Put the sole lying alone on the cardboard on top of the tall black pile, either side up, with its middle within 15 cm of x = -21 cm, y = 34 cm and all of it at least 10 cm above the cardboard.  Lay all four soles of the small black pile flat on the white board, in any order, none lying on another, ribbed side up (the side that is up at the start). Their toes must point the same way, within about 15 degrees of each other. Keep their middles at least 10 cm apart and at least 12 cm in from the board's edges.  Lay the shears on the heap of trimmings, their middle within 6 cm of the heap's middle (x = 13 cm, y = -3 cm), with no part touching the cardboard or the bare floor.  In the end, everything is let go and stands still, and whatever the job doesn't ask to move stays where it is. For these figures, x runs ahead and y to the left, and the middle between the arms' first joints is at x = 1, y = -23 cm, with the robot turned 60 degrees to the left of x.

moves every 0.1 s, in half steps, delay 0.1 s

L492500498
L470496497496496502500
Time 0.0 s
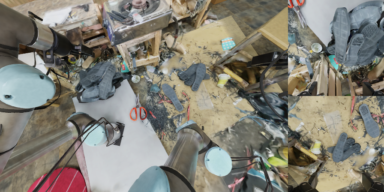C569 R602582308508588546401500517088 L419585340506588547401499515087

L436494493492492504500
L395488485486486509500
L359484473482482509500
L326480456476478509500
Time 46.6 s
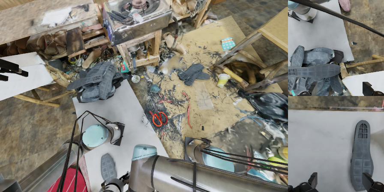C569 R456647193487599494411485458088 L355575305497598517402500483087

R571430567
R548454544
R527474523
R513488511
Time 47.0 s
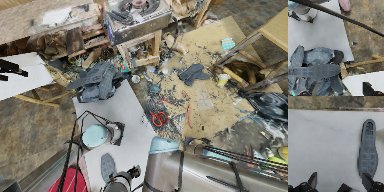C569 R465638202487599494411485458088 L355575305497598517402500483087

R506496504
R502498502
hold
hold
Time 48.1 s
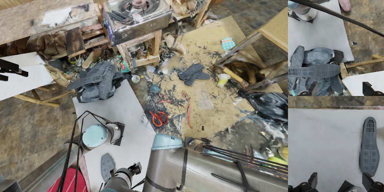C569 R465637206487599494410486460088 L355575305497598517402500483087

R447518725504542490500
R455524778503550488500
R469520730502540490500
R489526767501546488500
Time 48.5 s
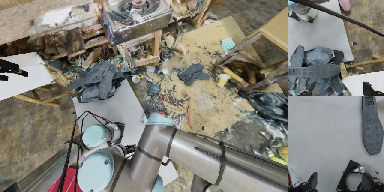C569 R458639230490599497404490474088 L355575305497598517402500483087

R514536804501552486500
R518530749500542490500
R550540796499550488500
R544530720500536490500
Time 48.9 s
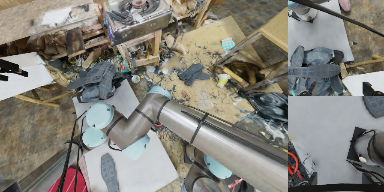C569 R458643263495600499400495494088 L355575305497598517402500483087

R583542770497544488500
R570534705498534490500
R614548761495544488500
R596538700498534492500
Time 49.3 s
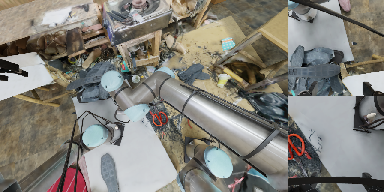C569 R465647292499600498401499511088 L355575305497598517402500483087

R648552749495544488500
R621542691496534492500
R679558734494544490500
R645546677496534492500
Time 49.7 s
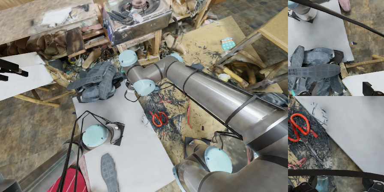C569 R479652319503600497404503527088 L355575305497598517402500483087

R704562711494544490500
R662548659496534492500
R723564684492542490500
R675550636494532494500
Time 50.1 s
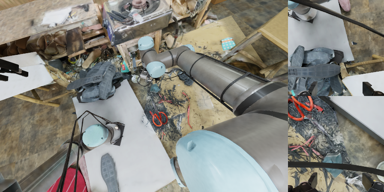C569 R500659343505600494410508542088 L355575305497598517402500483087

R733566653492540492500
R681552612494530494500
R734566621492538494500
R680550588494528496500
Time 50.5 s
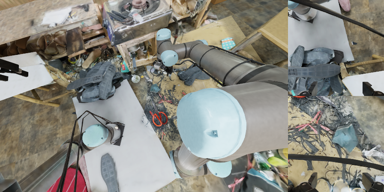C569 R524666360507599490417511555088 L355575305497598517402500483087

R727562591492534496500
R754570584492538494500
R709558564492530496500
R721560554492532496500
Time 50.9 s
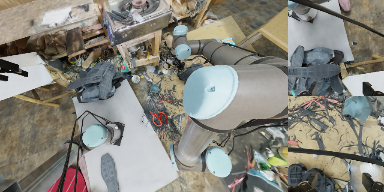C569 R550673371507599486426515565088 L355575305497598517402500483087

R708558540492530496500
R692554529494526498500
R655544521494522498500
R605530511496514498500
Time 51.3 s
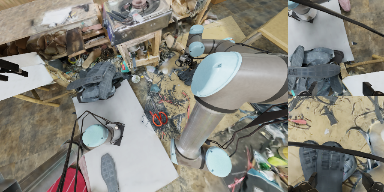C569 R575680377506598482435518574088 L355575305497598517402500483087

R562518507498508498500
R532510502
R516504501
R508502502
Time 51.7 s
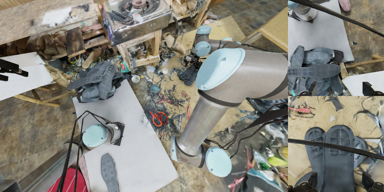C569 R585683378505598480438519576088 L355575305497598517402500483087

R504502502
hold
hold
hold
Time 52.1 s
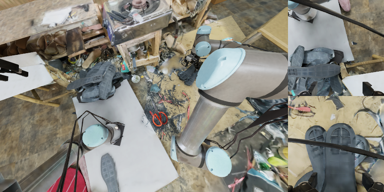C569 R585683378506598480439519576088 L355575305497598517402500483087

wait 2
R500520496
R500558492500502500500
R499578488
R499570486
R500550490
R500530492
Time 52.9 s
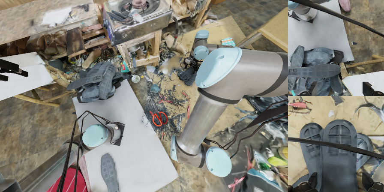C569 R585690377506598480439519577088 L355575305497598517402500483087

R500516494
R500508496
R500504496
hold
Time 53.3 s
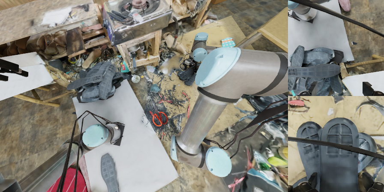C569 R586692377506598480439519577088 L355575305497598517402500483087

hold
hold
hold
hold
R500498502500500500460
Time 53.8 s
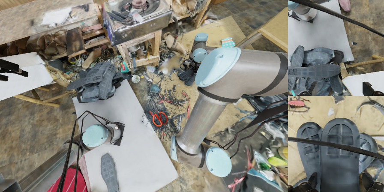C569 R585693376506598480439519577088 L355575305497598517402500483087

R500498502500500500460
R500498502500500500460
hold
R500498502500500500460
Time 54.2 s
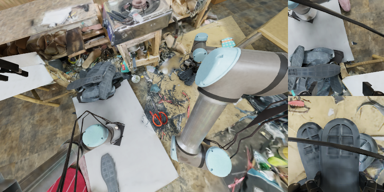C569 R585693376506598480439519577073 L355575305497598517402500483087

R500500502500500500460
R500500500500500500460
R500502500500500500460
hold
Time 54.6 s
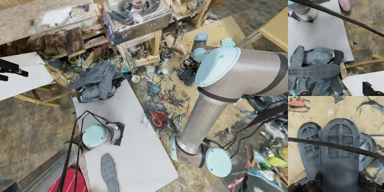C569 R586693377506598480439519577072 L355575305497598517402500483087

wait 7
R500474500
R500448500
R500414500
R500384504
R500402504
R500426504
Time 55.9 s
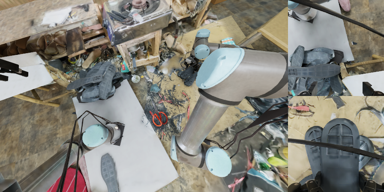C569 R585685376505598479439520577072 L355575305497598517402500483087

R500454502
R500474502
R500484502
R500488504
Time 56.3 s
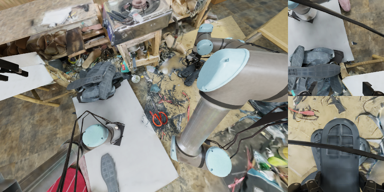C569 R585679376505598479439520577072 L355575305497598517402500483087

R500492504
R500494502
hold
hold
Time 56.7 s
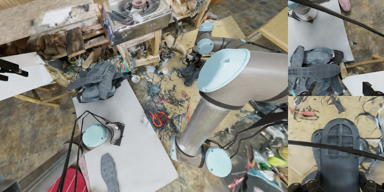C569 R585678377506598480439519577072 L355575305497598517402500483087

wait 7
R490502498
R458496494500494500490
R409490486502488500490
R351482473502478500490
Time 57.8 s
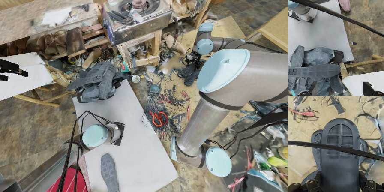C569 R584678376506598480439519577072 L355575305497598517402500483087

R292472456504470500490
R236466428506460500490
R283472436504468500490
R251468408506460502490
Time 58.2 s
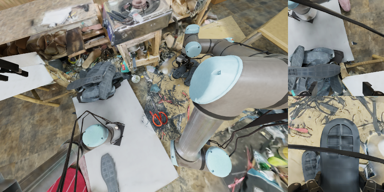C569 R561675372508598482430518569072 L355575305497598517402500483087

R226464371506454502490
R276472388504462502490
R247468348506456502490
R314476381504466502490
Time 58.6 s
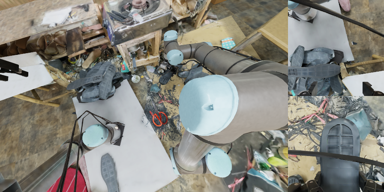C569 R531672359510598486420517557072 L355575305497598517402500483087

R282472332504458502490
R338480368504468502490
R305476311504458502490
R353482349504468502490
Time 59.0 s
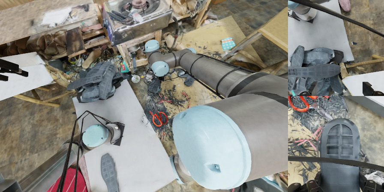C569 R507669342512599489411515544072 L355575305497598517402500483087

R326478290504456504490
R372484334504466502490
R353482275504456504490
R394486323504466504490
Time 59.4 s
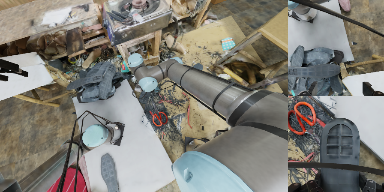C569 R487667320512599492405514529072 L355575305497598517402500483087

R383484265504456504490
R415488318502466504490
R413488262504456504490
R423490219504450506490
